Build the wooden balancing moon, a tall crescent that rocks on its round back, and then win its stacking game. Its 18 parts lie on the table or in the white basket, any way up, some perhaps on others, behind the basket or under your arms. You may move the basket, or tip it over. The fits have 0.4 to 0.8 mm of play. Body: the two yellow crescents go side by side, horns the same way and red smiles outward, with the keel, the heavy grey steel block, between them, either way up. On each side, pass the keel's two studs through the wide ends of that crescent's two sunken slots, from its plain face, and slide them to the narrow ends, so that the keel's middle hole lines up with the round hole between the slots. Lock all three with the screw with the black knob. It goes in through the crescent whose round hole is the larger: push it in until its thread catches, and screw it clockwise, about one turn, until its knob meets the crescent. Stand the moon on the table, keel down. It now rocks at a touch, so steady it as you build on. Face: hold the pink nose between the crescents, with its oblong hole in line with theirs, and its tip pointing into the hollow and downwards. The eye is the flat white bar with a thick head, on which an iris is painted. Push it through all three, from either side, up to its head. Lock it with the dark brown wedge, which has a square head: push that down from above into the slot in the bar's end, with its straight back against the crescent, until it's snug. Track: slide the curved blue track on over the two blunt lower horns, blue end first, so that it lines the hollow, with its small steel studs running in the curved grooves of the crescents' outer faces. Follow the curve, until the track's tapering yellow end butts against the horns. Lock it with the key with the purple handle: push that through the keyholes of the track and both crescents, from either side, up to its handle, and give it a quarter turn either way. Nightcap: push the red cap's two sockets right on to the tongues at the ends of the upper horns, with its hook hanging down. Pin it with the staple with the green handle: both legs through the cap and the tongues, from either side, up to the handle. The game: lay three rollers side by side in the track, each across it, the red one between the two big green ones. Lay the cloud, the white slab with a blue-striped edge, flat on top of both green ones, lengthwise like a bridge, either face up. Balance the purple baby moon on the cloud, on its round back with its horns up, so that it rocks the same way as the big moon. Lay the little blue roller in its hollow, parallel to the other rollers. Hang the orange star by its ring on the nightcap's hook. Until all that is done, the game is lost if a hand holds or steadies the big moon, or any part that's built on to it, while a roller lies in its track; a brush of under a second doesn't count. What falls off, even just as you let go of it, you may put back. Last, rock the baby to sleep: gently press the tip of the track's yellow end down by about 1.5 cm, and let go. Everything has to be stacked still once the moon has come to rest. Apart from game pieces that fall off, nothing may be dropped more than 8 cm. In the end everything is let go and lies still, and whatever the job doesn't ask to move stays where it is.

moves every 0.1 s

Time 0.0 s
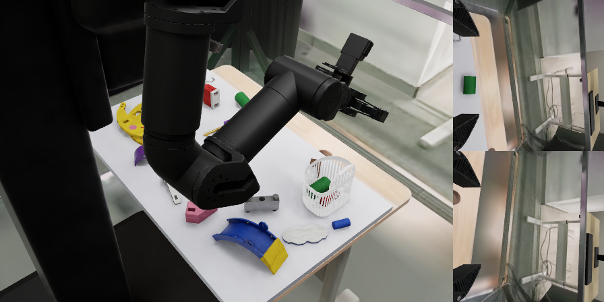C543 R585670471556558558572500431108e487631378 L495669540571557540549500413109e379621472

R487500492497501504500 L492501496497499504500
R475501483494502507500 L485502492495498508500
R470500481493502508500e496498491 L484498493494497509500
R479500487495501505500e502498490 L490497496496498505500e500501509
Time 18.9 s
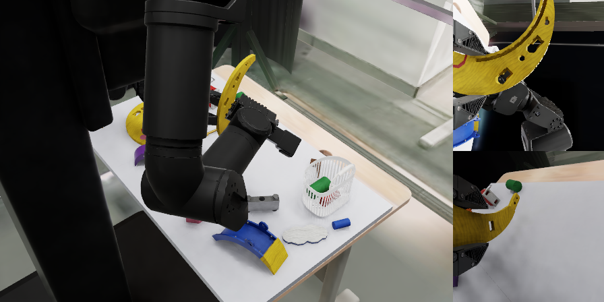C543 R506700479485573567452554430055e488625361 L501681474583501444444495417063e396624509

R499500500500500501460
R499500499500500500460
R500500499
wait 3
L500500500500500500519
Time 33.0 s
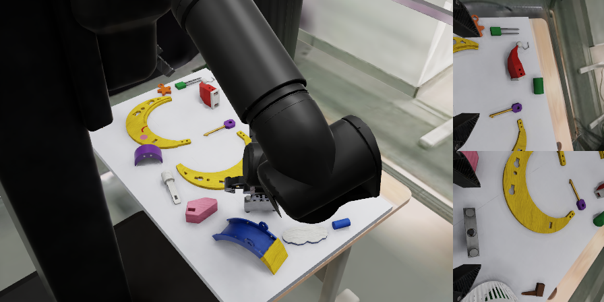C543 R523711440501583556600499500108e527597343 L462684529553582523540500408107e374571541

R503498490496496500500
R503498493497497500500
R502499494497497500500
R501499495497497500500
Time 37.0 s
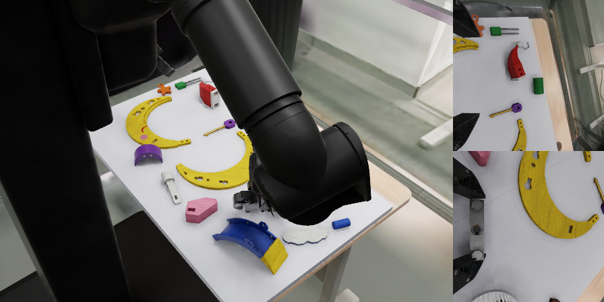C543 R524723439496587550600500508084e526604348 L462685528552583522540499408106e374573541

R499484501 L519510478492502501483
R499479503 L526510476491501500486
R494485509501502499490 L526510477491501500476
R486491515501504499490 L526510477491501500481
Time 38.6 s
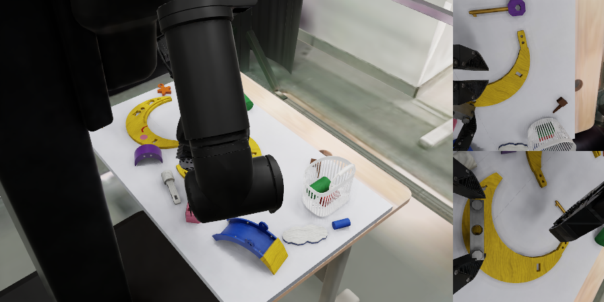C543 R494717462511587549598499481084e503622359 L500705486546584471533453418012e398617524

L523512475491501501490
R501498501 L524512476491501501492
R501498501 L523512475491502502500
R501498502 L524512476491502502500
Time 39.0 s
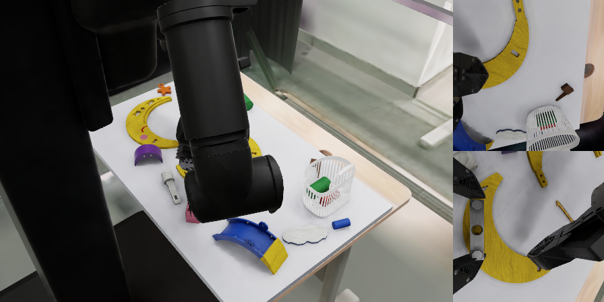C543 R494718461511587549598499481084e503622359 L509709476544580459532443424000e410623519

R501499502 L522512477491501501500e529512484
R501498502 L518511481493501501500e525509485
R501498502 L515510485495500501500
R501498502 L513508489496500501500
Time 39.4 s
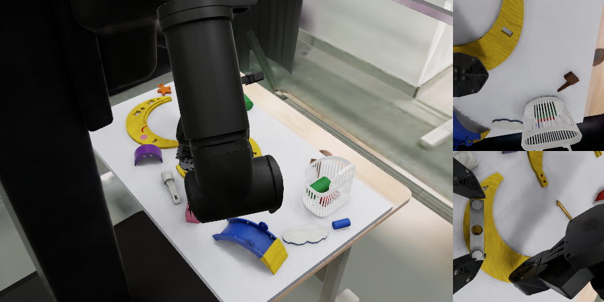C543 R494718461511587548598499481084e503622359 L517713468542576450532436430000e419627514

R501498502 L507505492497501501500
R501498502 L504507496
R501498502 L503509498
R501498502 L502509497499500500500
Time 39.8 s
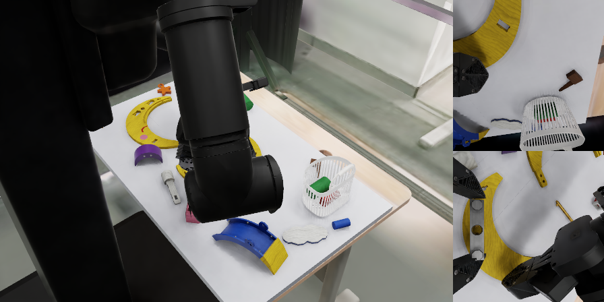C543 R494717462511587549598499481084e503622359 L518716466541575448532435431000e423627513

L502508498
L502508499
L501504498
L500504499
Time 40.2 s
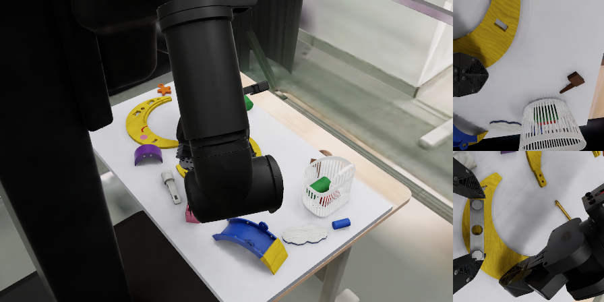C543 R494717462511587549598499480084e503622359 L519719465542575448532434432000e425627512

L500507500
L500505500
hold
hold
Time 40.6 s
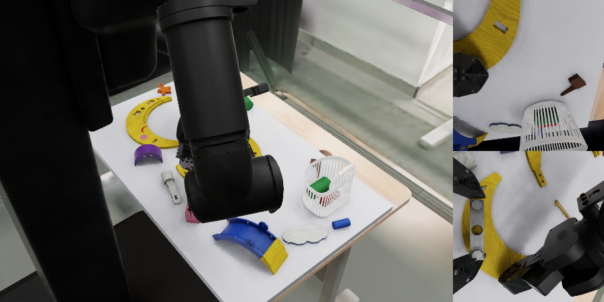C543 R494717462511587549598499480084e503622359 L519720465541575448532434432000e426627512

hold
L500502499
L500503500
L500502500
hold
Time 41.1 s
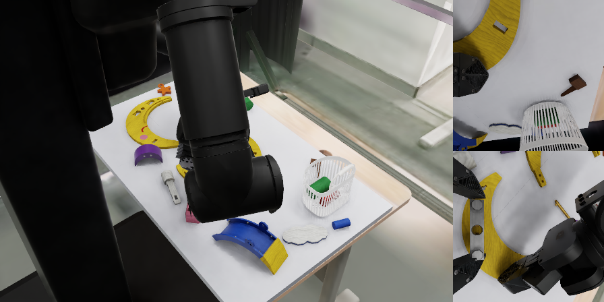C543 R494717462511587549598499480084e503622359 L519721465542575448532434432000e426627511

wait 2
L500502500
L500503500
L499503500
L498503501
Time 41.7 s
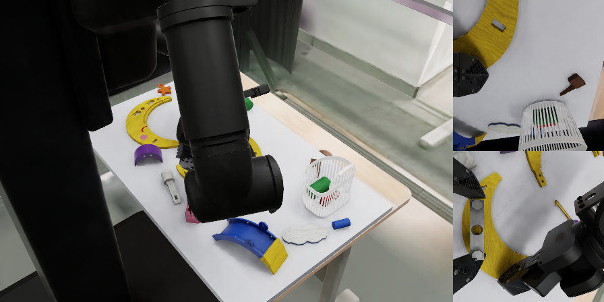C543 R494717462511587549598499480084e503622359 L520721465542574448532434432000e426627511

L498503501
L497503501
L497503501
L497503501
L497503501
L497503501
L497502501
L497502501
L497503501
L497503501
L497502501
R500503500 L497502501
R500506501 L497503501
R500508501 L497503501
R500508501 L497502501
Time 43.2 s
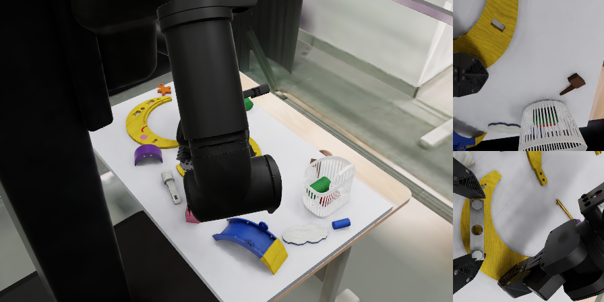C543 R494719462511587549598499480084e502623359 L520721465542574448532434432000e427627511

R500505500 L497502501
R500502500 L497503501
L497503501
L497502501
L497502501
L497503501
L497503501
L497502501
L497502501
L497503501
L497503501
L497502501
L497502501
L497503501
R500502500 L497503501
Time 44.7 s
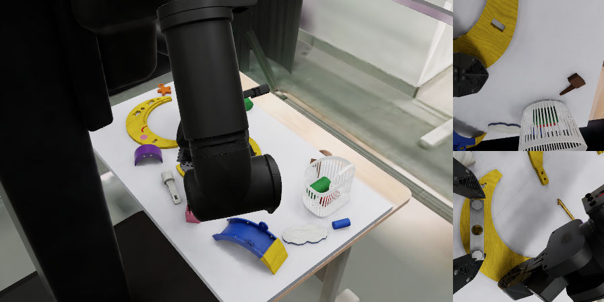C543 R494720462511587549598499480084e502623360 L520721465542574448532434432000e427627511

R500503500 L497502501
R499504500 L497502501
R500504500 L497503501
R500502500 L497503501
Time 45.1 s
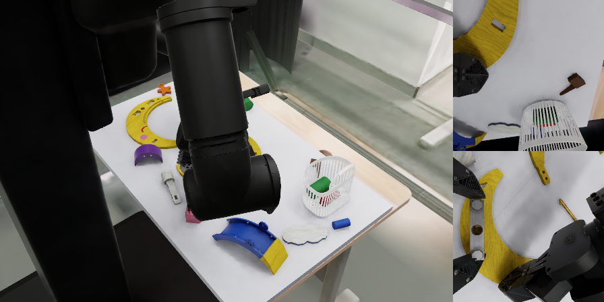C543 R494722462511587549598499480084e502623360 L520721465542574448532434432000e427627511

L497502501
L497502501
L497503501
L497503501
L497502501
L497502501
L497503501
L497503501
L497502501
L497502501
L497503501
L497503501
R500502500 L497502501
R500503500 L497502501
R500504500 L497503501
R500504500 L497503501
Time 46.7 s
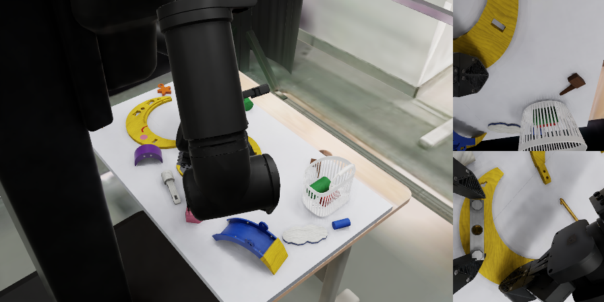C543 R494723462511587549598499480084e502624361 L520721465542574448532434432000e427627511

R500503500 L497502501
L497502501
L497503501
L497503501
L497502501
L497502501
L497503501
L497503501
L497502501
L497502501
L497503501
L497503501
L497502501
R499501500 L497502501
R497501500 L497503501
R496501501 L497503501
R494500502 L497502501
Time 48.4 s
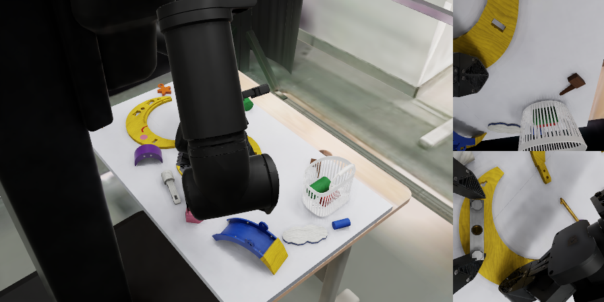C543 R494723462512586549598498480084e501624361 L520721465542574448532434432000e427627511

R494500501500498500490 L497502501
R493500500 L497503501
R493501499 L497503500
R493501498500501501490 L497502500
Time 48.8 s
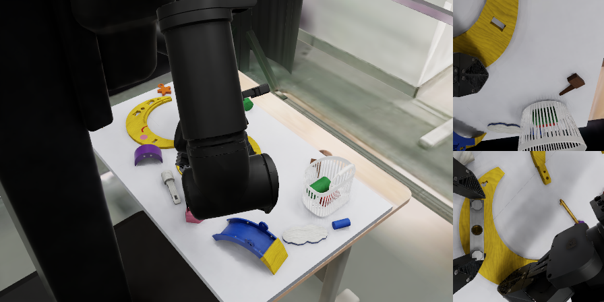C543 R494723463513586549598497481084e501624361 L520721465542574448532434432000e427627511

R493501499 L497502500
R493501499500502502490 L497503500
R490501500 L497503500
R487501500499499502490 L497502501
